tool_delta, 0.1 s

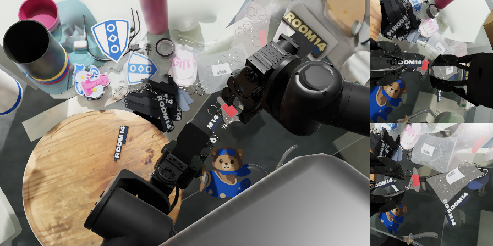R 112 896 197, -13 98 -12, 62 -1 -78, 28. L 38 902 134, 36 78 51, 81 1 -59, 13. Camera 972, 0 98 18, 100 0 0

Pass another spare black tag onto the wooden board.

R485466504502508508484 L448488464511499485487
